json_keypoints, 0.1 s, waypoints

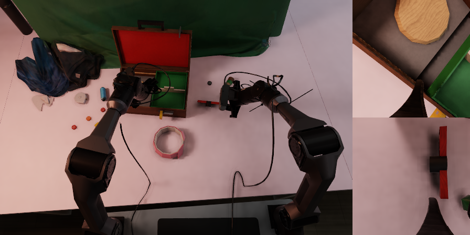R 445 -151 59, 34 40 -85, 94 -19 29, 39. L 461 162 123, 37 -10 -92, 50 -82 29, 65. Camera -2 56 903, 42 -1 -91, -7 -100 -2
{"right": {"points": [403.5, -199.2, 160.6, 417.0, -145.4, 50.3, 472.0, -156.5, 67.2]}, "left": {"points": [417.2, 174.2, 233.8, 482.7, 127.4, 135.0, 439.9, 197.2, 110.6]}}

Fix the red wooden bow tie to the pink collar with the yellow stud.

{"right": {"points": [403.7, -199.7, 160.0, 416.7, -145.7, 49.5, 472.3, -156.6, 66.6]}, "left": {"points": [405.5, 226.5, 230.7, 478.1, 183.8, 134.8, 413.2, 232.4, 103.4]}}
